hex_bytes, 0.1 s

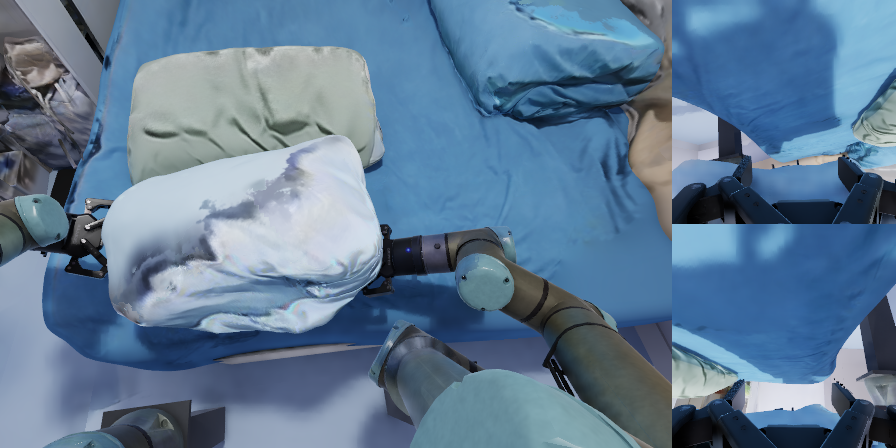R 65 655 231, -87 49 5, -2 7 -100, 86. L -347 620 248, 88 47 5, 4 -17 98, 87. Camera 759, 6 89 44, 100 -7 0

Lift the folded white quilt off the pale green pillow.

83C8028288008008000388437F4824800800800034
